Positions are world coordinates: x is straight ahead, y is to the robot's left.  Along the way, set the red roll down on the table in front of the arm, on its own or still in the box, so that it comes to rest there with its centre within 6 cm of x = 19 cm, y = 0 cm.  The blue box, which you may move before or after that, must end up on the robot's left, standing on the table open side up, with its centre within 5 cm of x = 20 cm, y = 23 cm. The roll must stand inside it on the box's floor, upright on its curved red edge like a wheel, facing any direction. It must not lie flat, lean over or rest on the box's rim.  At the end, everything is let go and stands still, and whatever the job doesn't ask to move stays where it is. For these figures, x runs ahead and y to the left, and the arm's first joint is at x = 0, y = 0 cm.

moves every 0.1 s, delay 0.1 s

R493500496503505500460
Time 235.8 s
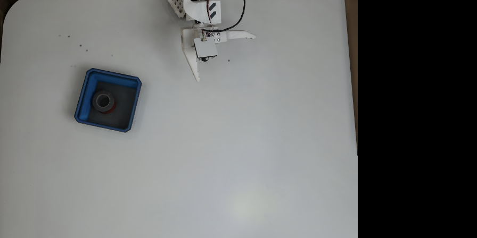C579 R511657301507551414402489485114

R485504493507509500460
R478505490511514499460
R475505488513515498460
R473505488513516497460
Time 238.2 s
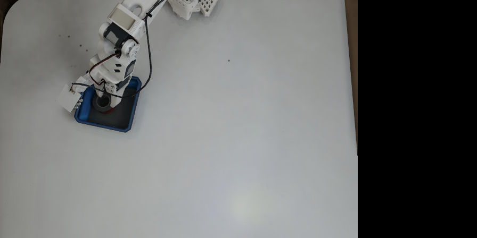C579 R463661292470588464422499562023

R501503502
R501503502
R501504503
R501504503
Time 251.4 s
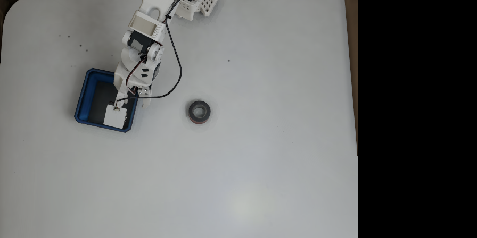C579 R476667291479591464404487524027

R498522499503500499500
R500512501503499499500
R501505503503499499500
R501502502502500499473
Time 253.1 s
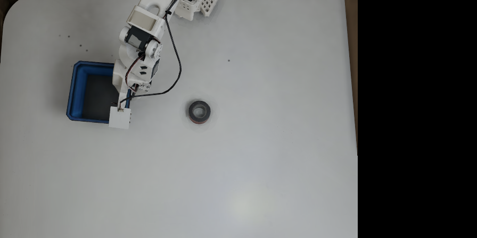C579 R476662292480592466402484512003

R500502502
R500502501
R500501502
R500501502
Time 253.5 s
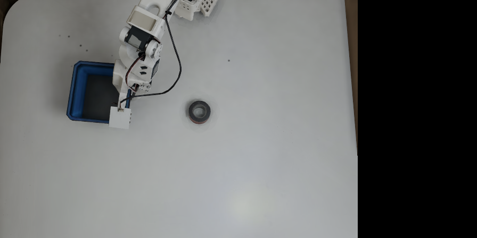C579 R477662292480592467402484512003

hold
hold
R500502501
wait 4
R509500489500494500499
R518498478499489500499
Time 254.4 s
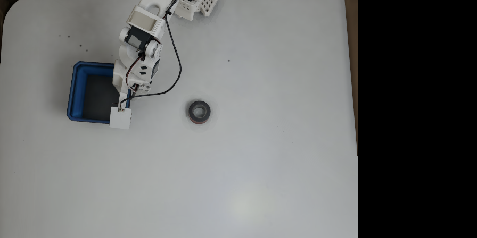C579 R477662292481592466402483511003

R524496471498486500499
R524495471498487500499
R524495471498488500499
R527495475498488500499
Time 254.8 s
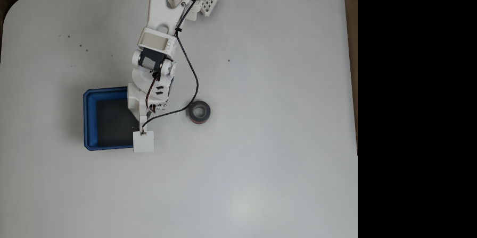C579 R485662281487592463402483493003

R531496478498488500499
R532496479498488500499
R520497488498493500499
R521497493498494499499
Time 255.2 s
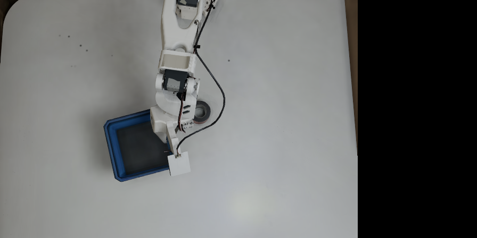C579 R497661273494591460404483476003

R531497494499491499499
R539497492499488499499
R523497495499493499499
R522498500499495499499
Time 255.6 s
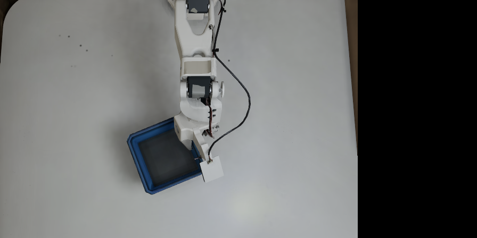C579 R508660270500591459408484465003

R531498503499492498499
R539499506499489498499
R523497504499494498499
R522497505499495498499
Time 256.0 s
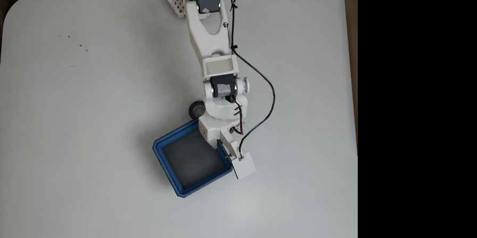C579 R519661272506591460412485454003

R530498509499492498499
R538497512499489498499
R522496506499494498499
R521497508499495498499
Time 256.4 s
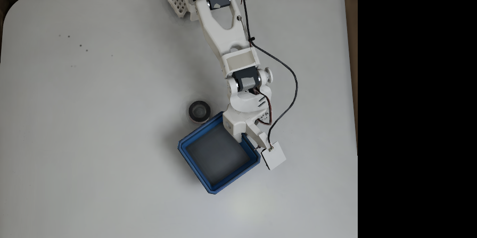C579 R530661275512591461418487445003

R528497513500492498499
R535497517499489498499
R521498511499494498499
R519497512499495498499
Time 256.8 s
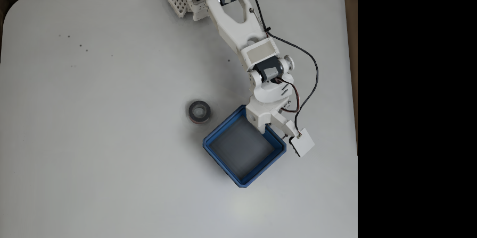C579 R540661280517591463424488436003

R525498518500492498499
R532498523500489498499
R519498514500494498499
R516500515500495498499
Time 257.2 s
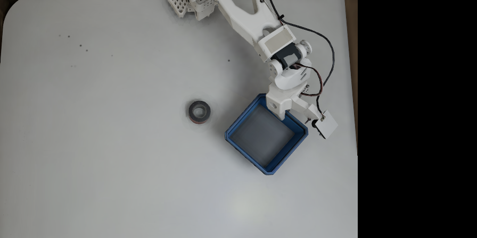C579 R549662287522592467432490427003

R522500522500493498499
R527501528501490498499
R516500516500494499499
R513500517501494499499
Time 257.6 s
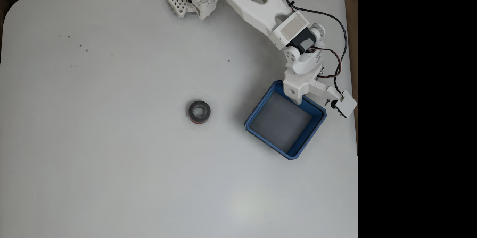C579 R557663295526592471440492421003

R517502525501492499499
R522502533501490498499
R512501520501495499499
R510502519501495499499
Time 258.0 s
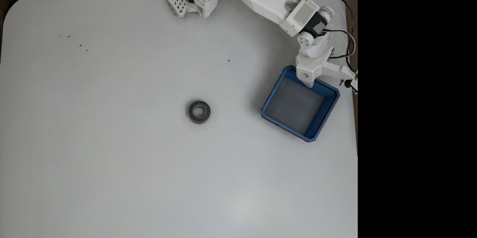C579 R564665305529593476449494414003

R513505526501492499499
R513505526501492499499
R508509515500496499499
R504516508
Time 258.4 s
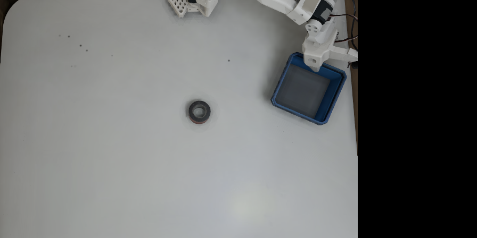C579 R568667313532593480457495410003

R501520505
R498521501
R497514500
R496509502502501503498
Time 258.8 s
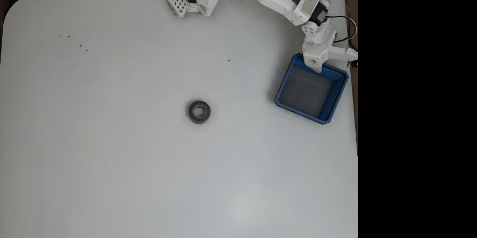C579 R570671313537590478458495409003

R496507503502501503525
R496507503502501503525
R497505502502501502520
R498503501501501501505
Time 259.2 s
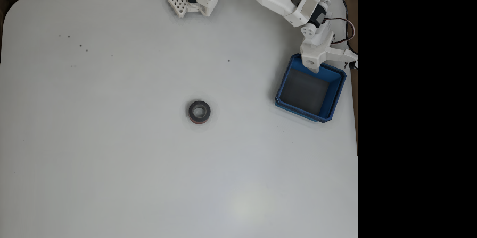C579 R569672314535591479458495409024

R498503501
R498503501
R499502501
R494493499501502501500
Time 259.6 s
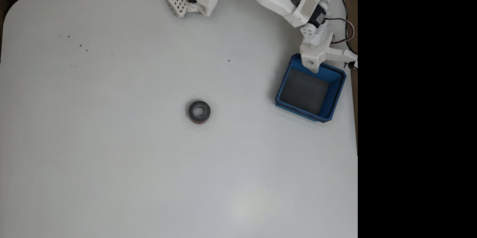C579 R569673314535591479458495409027

R489485498501504501500
R487471500499504498500
R486463504498503495500
R492478505498501497500
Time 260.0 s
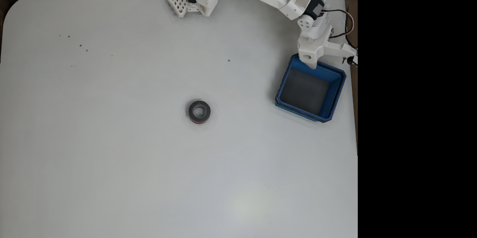C579 R566664314536590478456495410027

R497498503
R498506502
R499504501
R499503501
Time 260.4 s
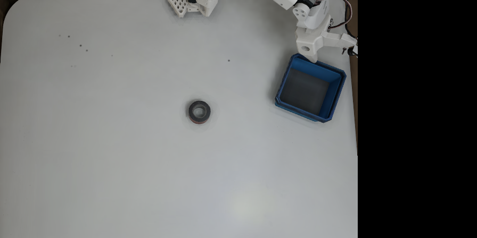C579 R564660315539589476456495410027

R499503501
R498503501
R499503501
R499503501
R499502501
R499503501
R499503501
R499503501
R498503501
R499502501
R492503493500505499529
R485502486499510497529
R477501479498515495520
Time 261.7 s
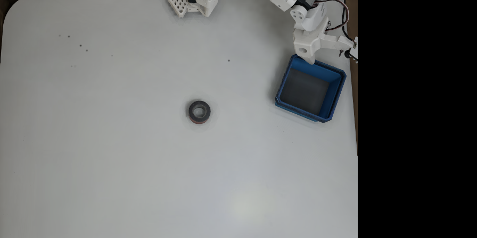C579 R563661313538589475453495412043

R474499477496517493505
R470501478496518493500
R470500480496518493500
R468500482495518494500
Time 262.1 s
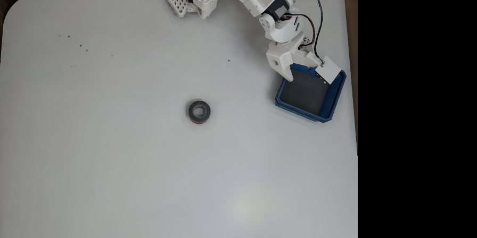C579 R552661304540583460434495425055

R468500484494518494500
R468502486494518494500
R468502487494518494500
R468503489494518494500
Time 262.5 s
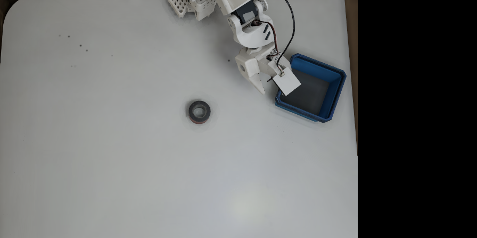C579 R539660297535574443417496444055

R467505490493518494500
R467507491492517495500
R468508493492517496500
R468509495492517496500
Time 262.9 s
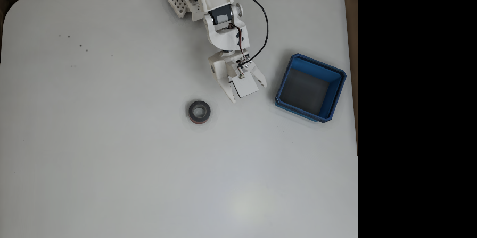C579 R526662292524563427406497466055

R469509496491517496500
R481508499496511497500
R483510501499509498500
R481508500496510498500
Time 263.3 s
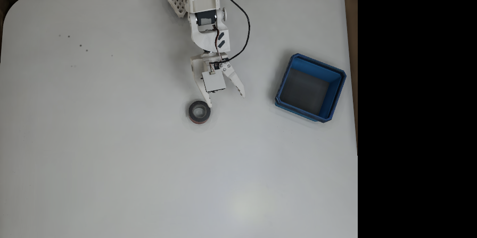C579 R516663290513552415401498484055

R481510502497510498500
R488507502499507498500
R490507503500506499500
R490507502498506499500
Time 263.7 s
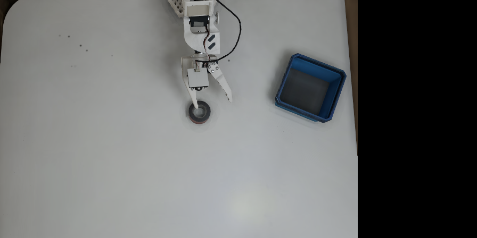C579 R510665289504546411400499494055

R490508503500505499500
R491507503501505499500
R492505502499504499500
R492506503499505499500
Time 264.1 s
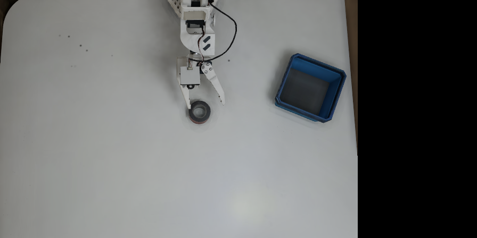C579 R507666289499542409400499500055

R495506503501503499500
R499503503
R501501502502500499500
R501501502
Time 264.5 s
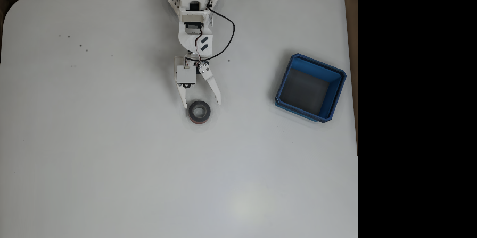C579 R505667290497542409400499503055

hold
hold
hold
hold
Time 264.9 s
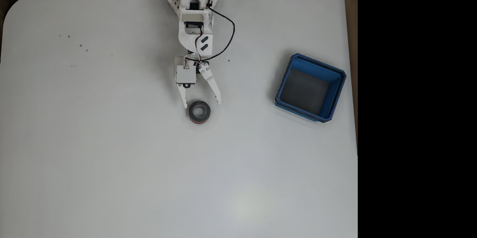C579 R505667290497542409400499503055

hold
hold
hold
R496511496497502500500
R493521491495503500500
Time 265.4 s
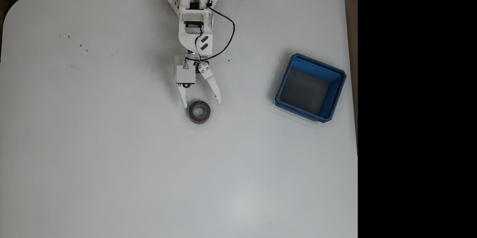C579 R505668290497542409400500503055

R494527492497503500500
R496526492
R499514496
R501501498499499500500
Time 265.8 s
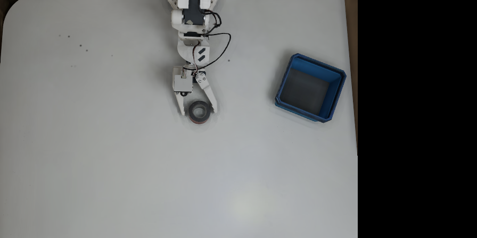C579 R504677288496539408400500505055

R501498499499500500475
R500499499499500500475
R500499498499500500482
R500499498499500500488
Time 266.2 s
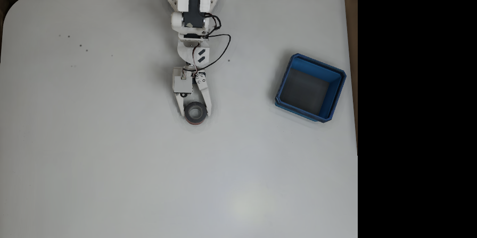C579 R504677288496539408400500505042

R500499499499500500488
R500499499499500500488
R500490499502500500490
R500482499505500500490
R500469499506500500490
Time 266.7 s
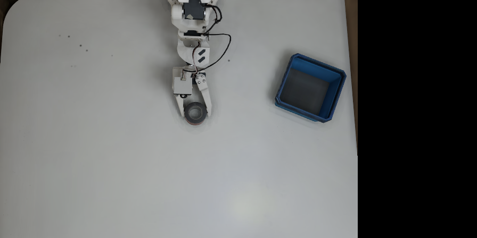C579 R504675287495542409400500505042

R500464499509500500490
R500471499505500500490
R500485500
R500498499
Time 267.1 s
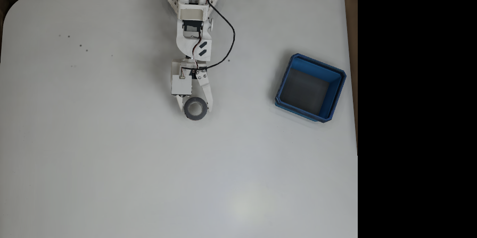C579 R504665288495552414400500506043

hold
hold
hold
hold
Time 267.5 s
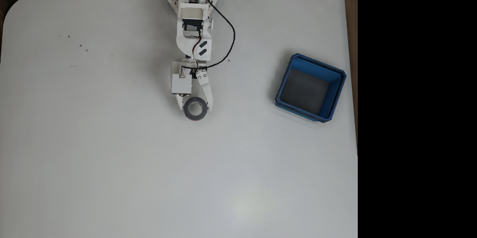C579 R504665287495550414400500506043

R507499499501499496490
R513497498502499491490
R516495498504501486490
R515489495503504484490
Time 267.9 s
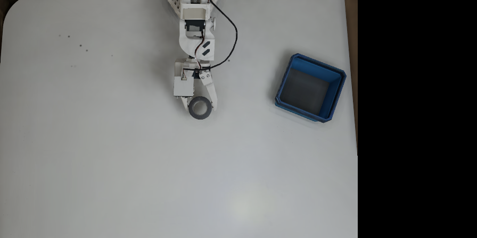C579 R507666288499556417401509507042

R516488495503505483490
R516488496504505483490
R517488496505505484490
R517488496505506484490
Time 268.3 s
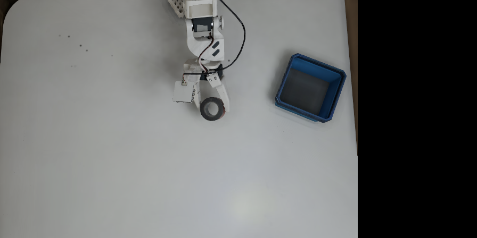C579 R513663287507562422407532516042

R518489497505506484490
R518489498505506484490
R518490499506507484490
R518491500508507485490
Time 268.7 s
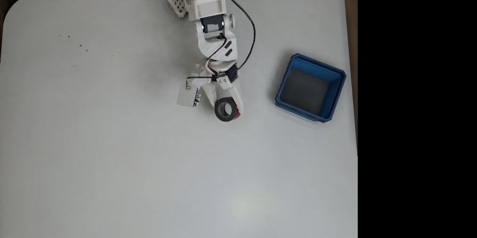C579 R520660287515567427419550529042

R519492500508507486490
R519493500508508486490
R519495502510508486490
R519495503510508487490
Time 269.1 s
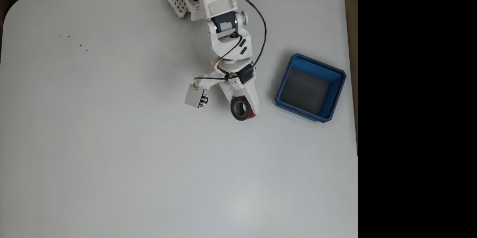C579 R527658287523571434436562545042

R519496503510509488490
R519497504511509488490
R519497505511509488490
R520498505511510489490
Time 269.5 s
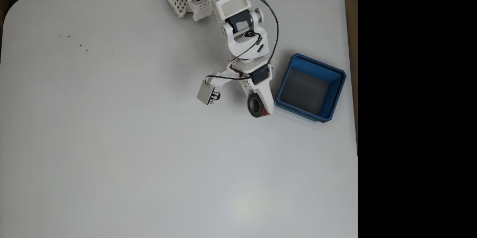C579 R535657289528577442455564563042

R520499506511510490490
R520498506511510490490
R520499507511511491490
R519501508512511491490
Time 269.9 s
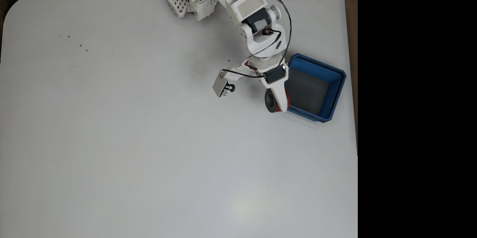C579 R543657292532581451476557579042

R519501509512512492490
R519501510512512493490
R519500510511512493490
R519501511511512494490
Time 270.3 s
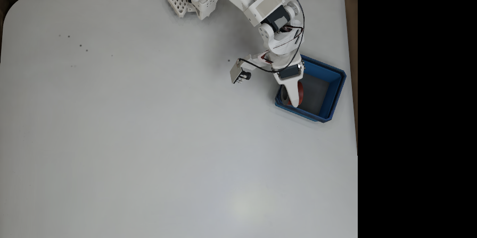C579 R550658295535585460498543590042

R518501511511511495490
R515501509509510496490
R512500507507508497490
R507500504504504499490
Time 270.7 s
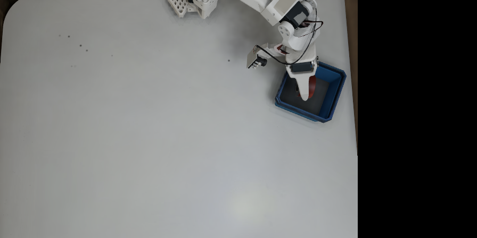C579 R557658299535588468515529595042

R506499504503503499490
R506499505504505498490
R507499505504505498490
R507500505504505499490
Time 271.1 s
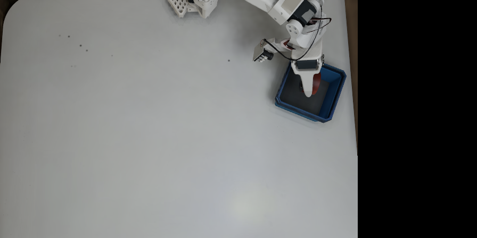C579 R559659301535589471522523595042

R507500505504504499490
R503499501502503499490
R500499499
hold
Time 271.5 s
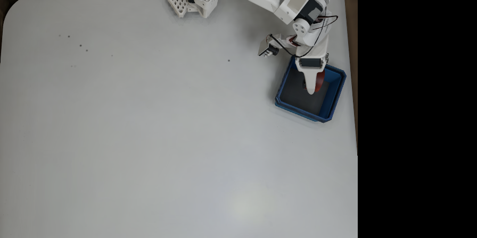C579 R561659302534590473527519595042

hold
hold
hold
hold
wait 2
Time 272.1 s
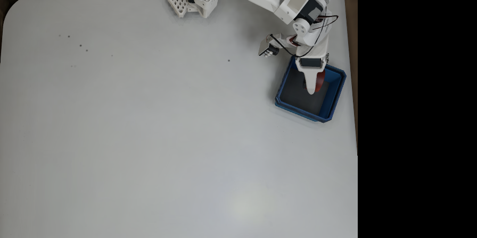C579 R561659302535590473527519595042

R500509499
R500518499
R500526500
R500526500
R500522499
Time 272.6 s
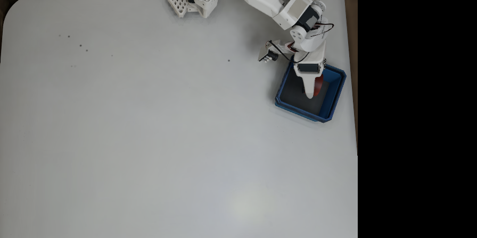C579 R562665301536589471527519594042

R500514500
R501511500
R502511499
R501511499
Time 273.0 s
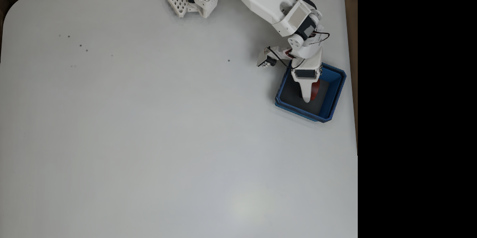C579 R563671301535589472527519594042

R501508499
R502508499
R501508499
R502506498
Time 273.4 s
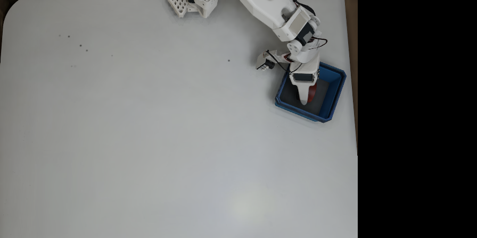C579 R563675301534590473526518595042

R502503499
R501500499
hold
hold
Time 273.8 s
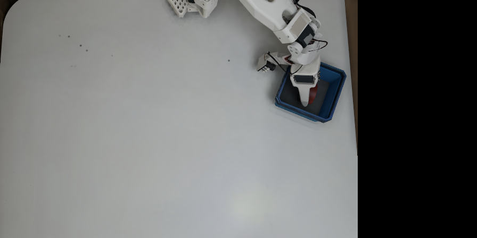C579 R564675300534590473527519595042

hold
hold
R500500500500500500514
R500500501500500500508
